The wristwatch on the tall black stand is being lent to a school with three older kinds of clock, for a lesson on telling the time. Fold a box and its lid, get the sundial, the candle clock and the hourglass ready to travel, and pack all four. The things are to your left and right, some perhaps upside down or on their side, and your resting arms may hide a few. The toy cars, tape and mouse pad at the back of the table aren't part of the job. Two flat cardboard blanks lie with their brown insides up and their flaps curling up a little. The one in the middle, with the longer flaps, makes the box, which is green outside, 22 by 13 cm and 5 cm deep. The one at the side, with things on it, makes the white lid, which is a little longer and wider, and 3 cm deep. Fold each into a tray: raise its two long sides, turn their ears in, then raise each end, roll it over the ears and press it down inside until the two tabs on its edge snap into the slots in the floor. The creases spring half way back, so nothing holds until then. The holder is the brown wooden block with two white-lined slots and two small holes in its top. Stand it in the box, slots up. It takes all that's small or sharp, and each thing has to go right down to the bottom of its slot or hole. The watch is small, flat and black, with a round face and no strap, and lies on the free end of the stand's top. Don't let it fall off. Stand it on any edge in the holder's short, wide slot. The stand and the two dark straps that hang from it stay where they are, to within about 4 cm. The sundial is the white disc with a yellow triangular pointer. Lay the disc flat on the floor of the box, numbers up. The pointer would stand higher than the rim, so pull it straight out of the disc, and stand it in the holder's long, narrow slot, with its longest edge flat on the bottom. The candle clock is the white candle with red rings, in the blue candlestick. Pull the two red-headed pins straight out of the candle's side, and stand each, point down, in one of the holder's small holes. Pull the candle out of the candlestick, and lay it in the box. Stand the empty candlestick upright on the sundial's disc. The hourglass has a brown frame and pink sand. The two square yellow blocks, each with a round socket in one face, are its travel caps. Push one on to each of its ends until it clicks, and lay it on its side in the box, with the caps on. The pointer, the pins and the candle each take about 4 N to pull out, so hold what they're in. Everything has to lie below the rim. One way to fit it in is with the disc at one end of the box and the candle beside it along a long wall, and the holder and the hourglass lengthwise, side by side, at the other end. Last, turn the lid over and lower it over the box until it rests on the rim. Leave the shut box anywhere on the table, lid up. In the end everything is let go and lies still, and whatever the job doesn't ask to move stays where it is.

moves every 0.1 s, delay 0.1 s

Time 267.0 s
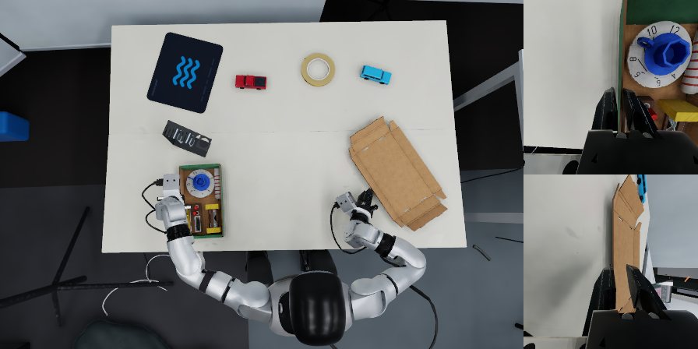C584 R585797267539550577546417531018e600756214 L431799263499596526600500504011e451738216

R503508502 L503492498
R506516504499500500500 L503484496
R507517504 L502477494
R507512504 L503477495
R505508503499500501500 L503479495
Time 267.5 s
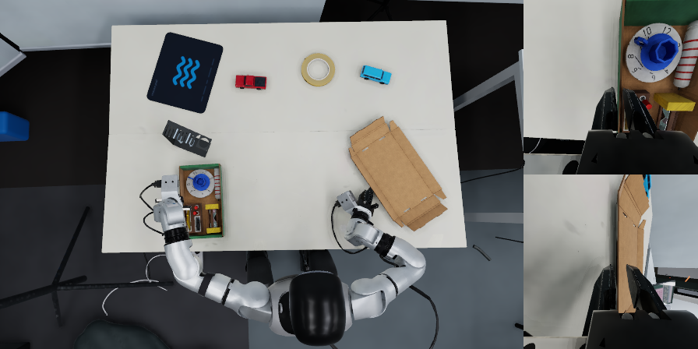C584 R586801268539551577546417531018e600756213 L431793261498597526600500505011e450736214

R505506503 L503483496
R504504502 L503488498
R505503504 L502495499
R507502504
R508502505
